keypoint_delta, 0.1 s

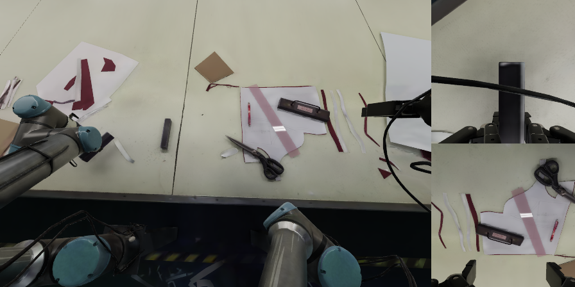R 405 362 240, 4 87 48, -100 2 4, 88. L -537 727 302, 0 100 1, -79 0 61, 30. Camera 782, 0 92 40, 100 0 0

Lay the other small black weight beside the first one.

L555497545522500476479500522
